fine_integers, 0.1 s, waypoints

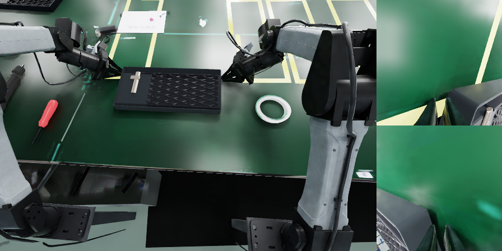R 494 -160 15, 9 72 -69, -20 -67 -72, 9. L 506 237 16, 26 -65 -72, 25 -67 70, 9. Camera 45 -69 521, 44 6 -90, 6 -100 -3
49401,-15983,1514,-23168,2863,-43,941,50565,23664,1601,23406,4232,1877,929

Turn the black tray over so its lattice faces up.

49206,-12789,2114,-22379,1813,-23,948,49838,20610,1823,22722,3594,1224,948
